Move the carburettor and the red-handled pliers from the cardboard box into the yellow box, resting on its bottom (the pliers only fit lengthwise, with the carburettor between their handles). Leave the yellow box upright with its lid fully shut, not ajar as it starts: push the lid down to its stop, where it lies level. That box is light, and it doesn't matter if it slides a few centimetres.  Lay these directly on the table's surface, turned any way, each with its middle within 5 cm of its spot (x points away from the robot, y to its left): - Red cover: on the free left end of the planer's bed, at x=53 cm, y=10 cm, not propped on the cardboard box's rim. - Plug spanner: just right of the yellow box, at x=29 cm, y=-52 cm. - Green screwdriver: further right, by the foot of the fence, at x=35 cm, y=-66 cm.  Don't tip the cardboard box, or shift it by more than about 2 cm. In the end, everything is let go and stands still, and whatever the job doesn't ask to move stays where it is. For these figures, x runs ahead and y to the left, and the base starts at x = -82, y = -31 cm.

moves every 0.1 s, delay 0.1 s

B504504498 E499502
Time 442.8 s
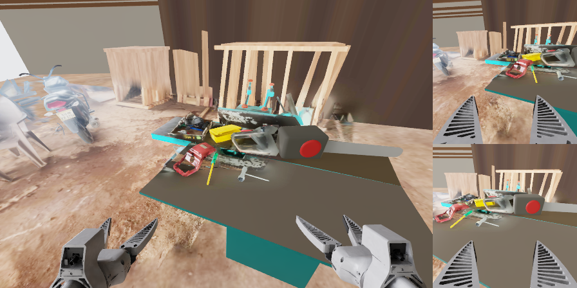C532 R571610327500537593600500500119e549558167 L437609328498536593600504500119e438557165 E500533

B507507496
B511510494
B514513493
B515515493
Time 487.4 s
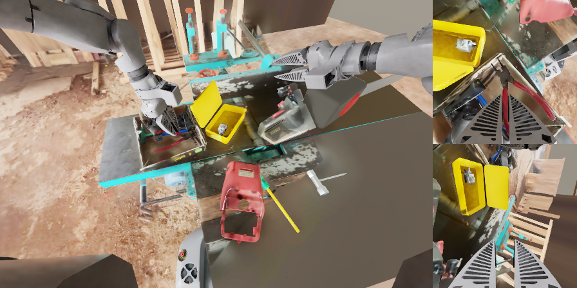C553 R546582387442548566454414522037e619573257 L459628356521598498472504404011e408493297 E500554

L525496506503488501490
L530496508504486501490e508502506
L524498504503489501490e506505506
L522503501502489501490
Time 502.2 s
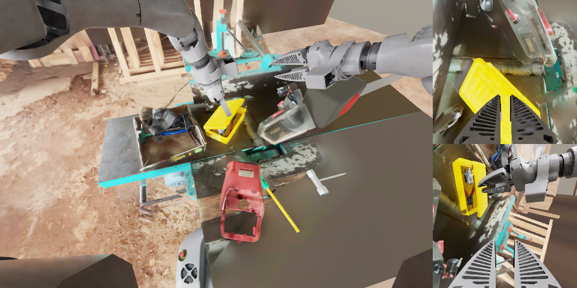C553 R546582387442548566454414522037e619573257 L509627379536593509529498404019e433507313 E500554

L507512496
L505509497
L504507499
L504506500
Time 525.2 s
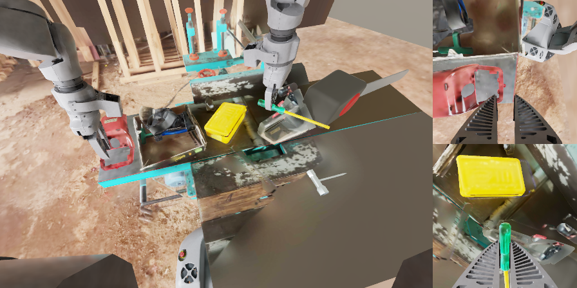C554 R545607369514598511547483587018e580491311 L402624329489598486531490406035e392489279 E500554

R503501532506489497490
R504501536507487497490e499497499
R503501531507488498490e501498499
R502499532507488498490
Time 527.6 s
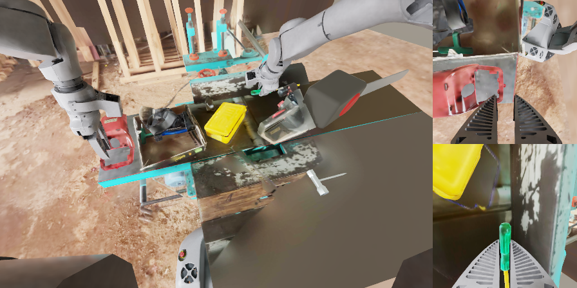C554 R549635425504584554485447583018e583521316 L402624329489598486531490406035e392489279 E500554

R495527507
R495521505
R496512503499499500516
R497505501499499500516
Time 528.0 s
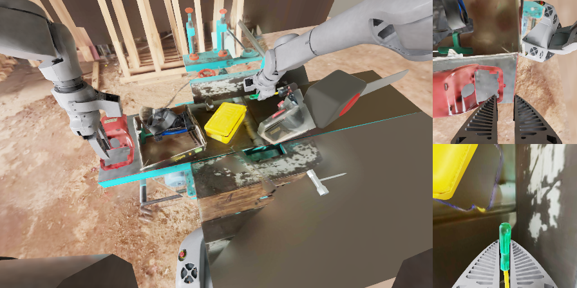C554 R549644427504584554485447583019e580529317 L402624329489598486531490406035e392489279 E500554

R497501500500499500515
R497501500
R498501500
hold
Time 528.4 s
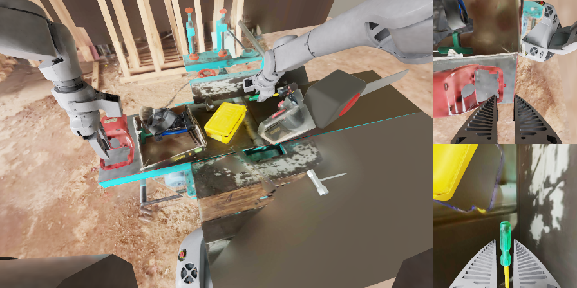C554 R549644428504584554484447583032e579530317 L402624329489598486531490406035e392489279 E500554

hold
R500494496
R501487492
R504474489
R507467487
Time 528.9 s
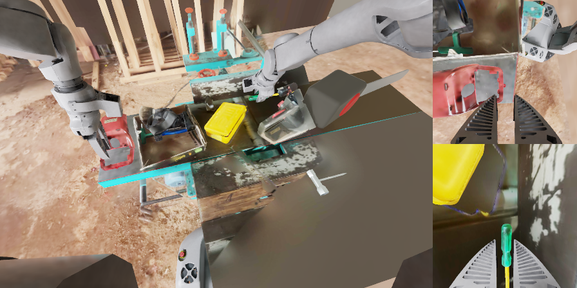C554 R547642425502584554483447583032e581526316 L402624329489598486531490406035e392489279 E500554

R505458489
R504452491e518469492
R502450493e516470491
R502451493
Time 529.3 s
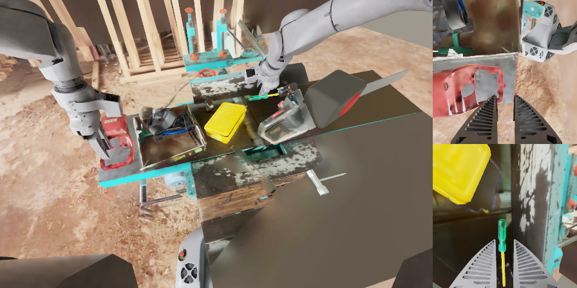C554 R547627420503584554483447583032e586514314 L402624329489598486531490406035e392489279 E500555

R502468497
R502485500
R503497499
R503499499
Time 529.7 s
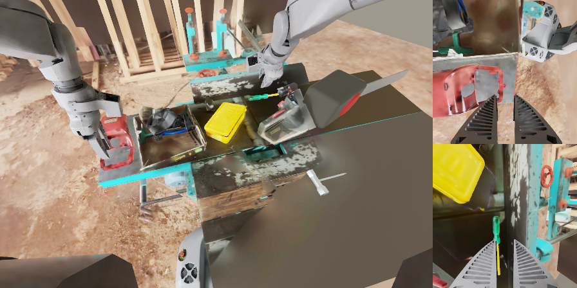C554 R547617419503584554483447583032e589508313 L402624329489598486531490406035e392489279 E500555

R503499500
R503499499
R502499500
hold
hold
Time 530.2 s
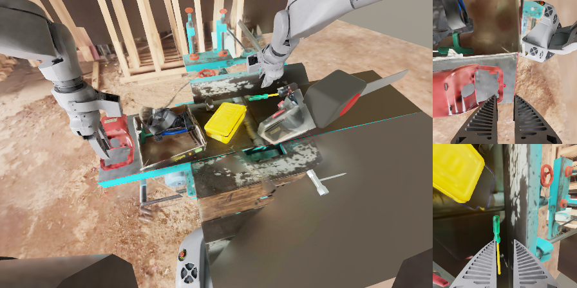C554 R547617419503584554484447583032e589507312 L402624329489598486531490406035e392489279 E500555

hold
R505496486497500499511
R510492472495499498511
R509492477496499498507
R509490477496500497500
R511491470494500496500
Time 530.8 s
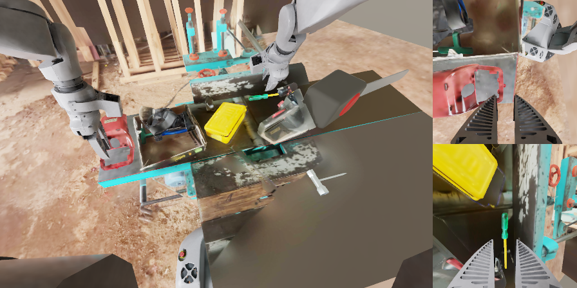C554 R550615410505587549482452586042e592502310 L402624329489598486531490406035e392489279 E500555

R512489466494499496500
R508491479496500498500e509490491
R508490478496500498500e509492491
R510490472495499497500
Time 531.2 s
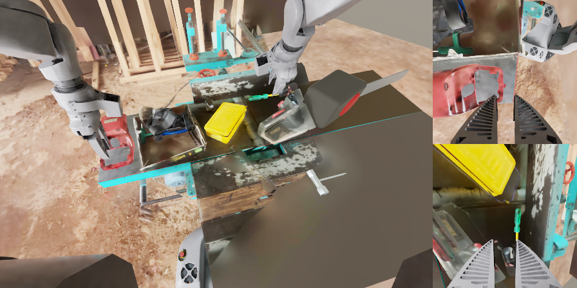C554 R555612399509590542480460589042e594496307 L402624329489598486531490406035e392489279 E500555

R512489467494499497500
R509491480496500498500
R509491479496500497500
R511491471495499496500
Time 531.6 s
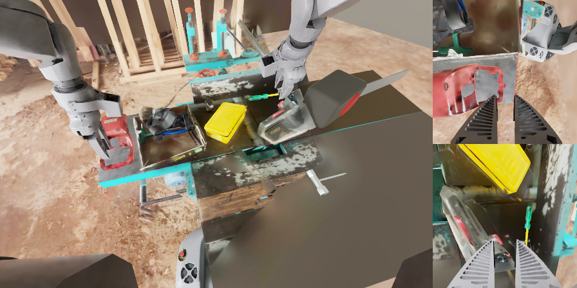C554 R559608389512593536478467592042e597491303 L402624329489598486531490406035e392489279 E500555

R512490466494499496500
R508492478496499498500
R508495477496500498500e508495492
R510499470495499497500e508496491
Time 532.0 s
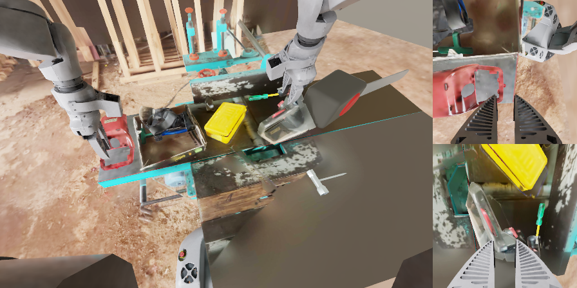C554 R563606377516594529476475594042e598486300 L402624329489598486531490406035e392489279 E500555

R512499465494499497500
R509498477496499497500
R508502479496500497500
R510508472494500497500
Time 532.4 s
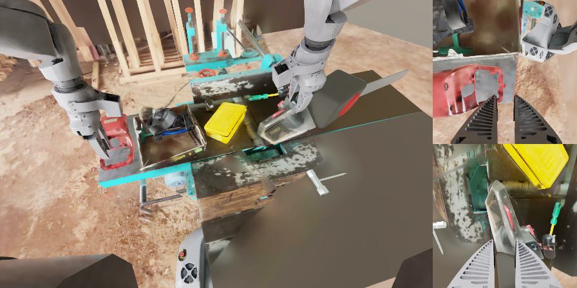C554 R567606366520595522475483595042e601484297 L402624329489598486531490406035e392489279 E500555

R513511465493499496500
R508506476496499497500
R508509477496499498500e505504498
R510514473495500497500e505507500
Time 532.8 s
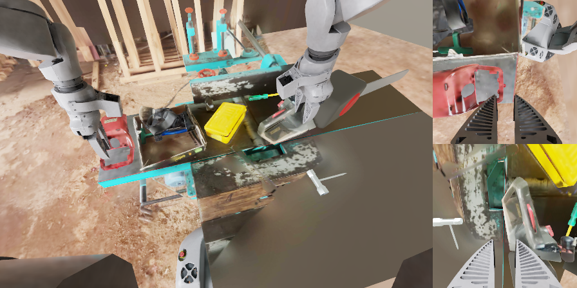C554 R571609356524596516473491596042e601483296 L402624329489598486531490406035e392489279 E500555

R512519467494500497500
R508515477495499498500
R507514477495499498500
R509517472494499497500
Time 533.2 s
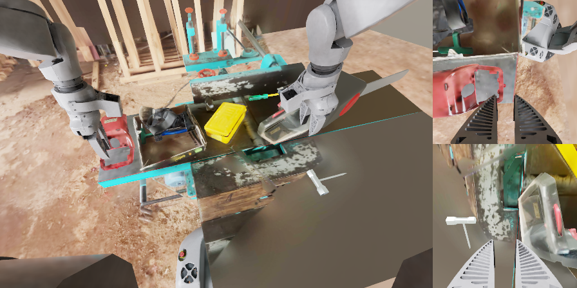C554 R575614346527596510473498596042e603485296 L402624329489598486531490406035e392489279 E500555

R511520467494499496500
R508514477496500498500
R508514476495500498500
R509517472494499497500
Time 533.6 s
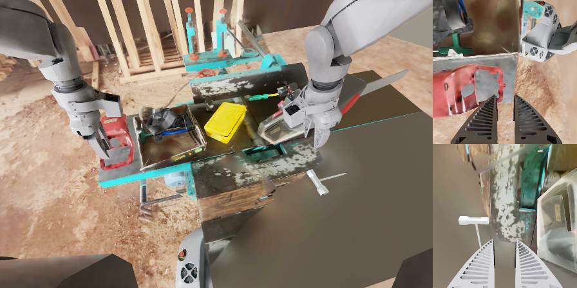C554 R579620336531595503473505596042e603487297 L402624329489598486531490406035e392489279 E500555

R510519468494499497500
R508514476495499498500
R507512479496500498500
R506511481496500498500e503511504
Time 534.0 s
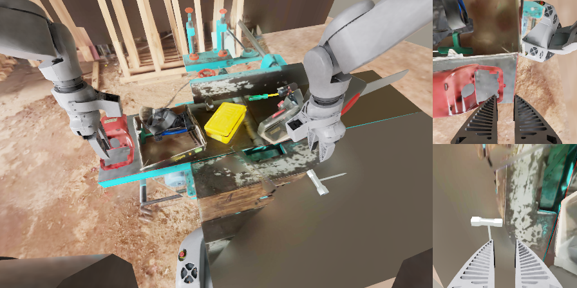C554 R582625327534594497473513595042e603489298 L402624329489598486531490406035e392489279 E500555

R506511482496499498500e503512503
R503509486497499499500
R502507488
R502506491499499499500
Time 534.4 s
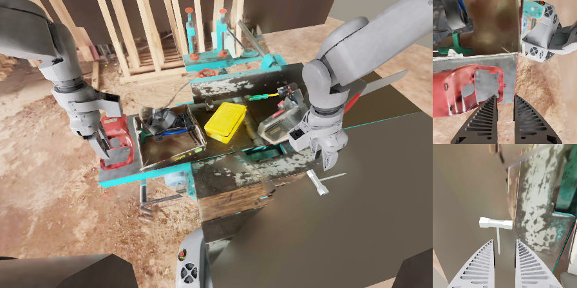C554 R585629321537593494473517595042e603492300 L402624329489598486531490406035e392489278 E500555

R502505492
R502505493498500499500
R501504493
R501504494
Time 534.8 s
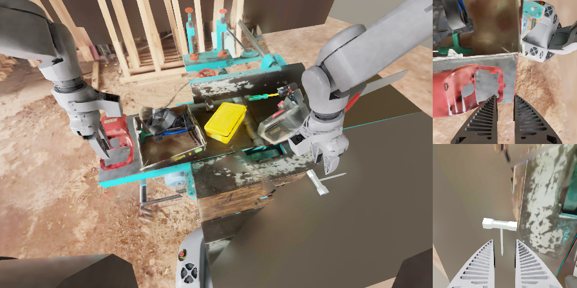C554 R586630318538592492473519594042e603494300 L402624329489598486531490406035e392489278 E500555

R501504494
R501504495499500500500
R501503496
R501502497
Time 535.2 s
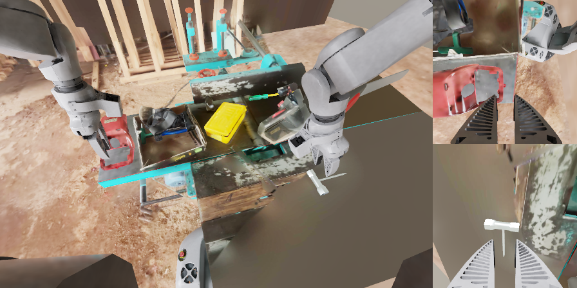C554 R586631317538592492473519594042e603494300 L402624329489598486531490406035e392489278 E500555

R500501498
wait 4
R505514498
R511527496
R513531496
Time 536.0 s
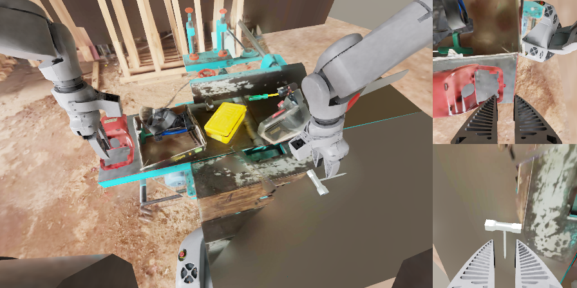C554 R588634316538592491473520594042e604496301 L402624329489598486531490406035e392489278 E500555

R511529496
R508522497
R505516498
R502509500500499500460
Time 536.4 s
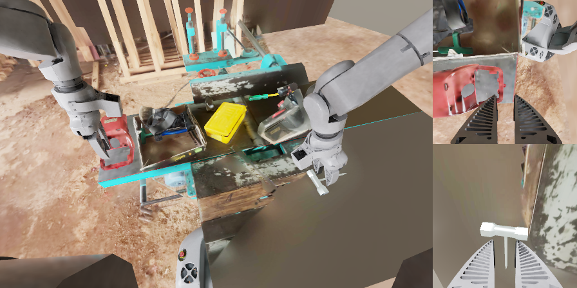C554 R592644314538592491473520594042e605503302 L402624329489598486531490406035e392489278 E500555

R500504501500499500460e504507498
R500501502500499500477e504505498
R500500501500500500495
R500500501500500500495
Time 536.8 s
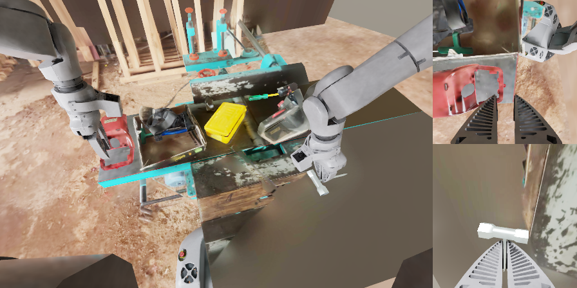C554 R592646314538592491472521594006e606505302 L402624329489598486531490406035e392489278 E500555

R499500501500500500495
R499491501
R499481502
R499467503
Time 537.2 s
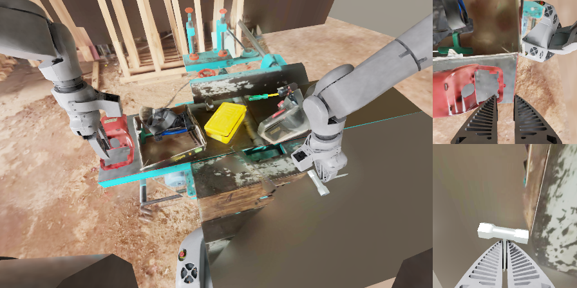C554 R592644314539592490473522594006e606504301 L402624329489598486531490406035e392489278 E500555

R499458503
R498471504
R498488504e506494492
R499498501e505502496
